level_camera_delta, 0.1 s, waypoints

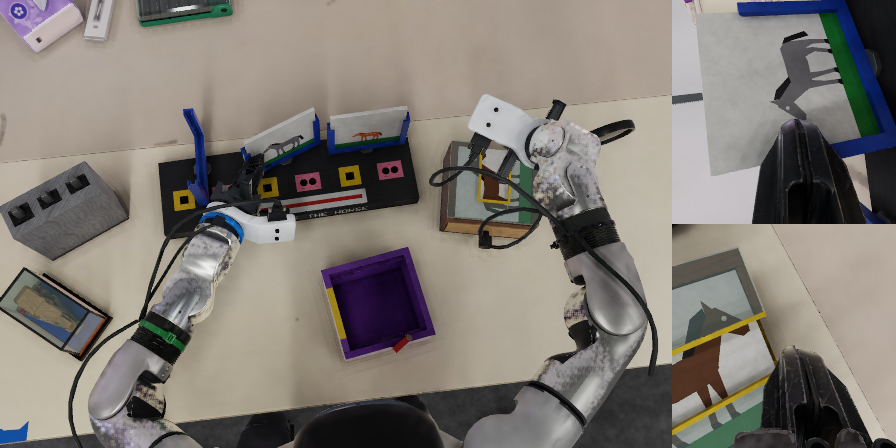R 232 853 370, -19 86 47, 44 -35 83, 0. L -106 863 340, 34 27 90, -10 96 -25, 0. Camera 958, 0 96 28, 100 0 0

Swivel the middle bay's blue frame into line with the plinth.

R500501499501499500500 L492498508501499501500
